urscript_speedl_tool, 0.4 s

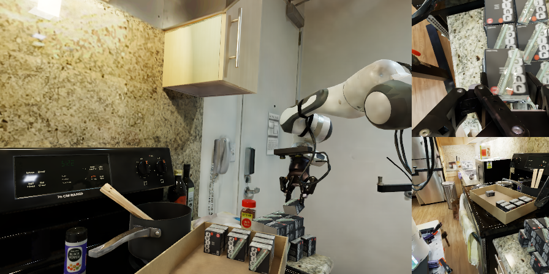R 325 214 885, -25 87 -43, -66 17 73, 49. Camera 325, 0 0 100, 100 -5 0

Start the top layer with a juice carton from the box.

speedl(in_tool([-0.001, 0.001, 0.000, 0.00, -0.01, 0.02]), a=5)
rq_move(150)
